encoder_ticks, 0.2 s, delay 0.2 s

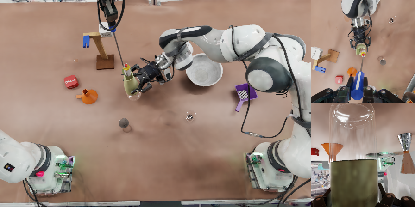R joints 32 48 17 -95 84 119 39, 332 142 135, -49 84 -22, -86 -50 0, 73. L joints -34 1 -18 -71 1 72 16, 332 133 593, -1 0 -100, -92 -39 0, 18. Camera -82 9 1055, 33 0 -94, -1 -100 -1
2408,2591,2244,970,3004,3402,2491,73,1661,2062,1839,1238,2058,2871,2228,18

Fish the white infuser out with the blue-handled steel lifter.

2407,2590,2245,968,3004,3402,2490,85,1662,2061,1840,1236,2057,2875,2230,0
